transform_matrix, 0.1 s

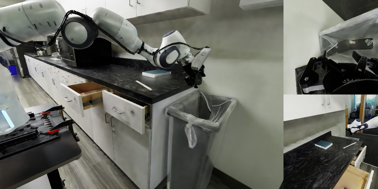R 867 -393 48, 61 -27 -75, -77 2 -64, 88. Camera 87 -737 248, 63 70 -34, 74 -67 1
matrix: -0.189 -0.772 0.608 0.867 -0.963 0.024 -0.269 -0.393 0.193 -0.636 -0.747 0.048; gripper: 0.088

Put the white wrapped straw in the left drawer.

matrix: -0.187 -0.774 0.605 0.867 -0.963 0.022 -0.269 -0.392 0.195 -0.633 -0.749 0.050
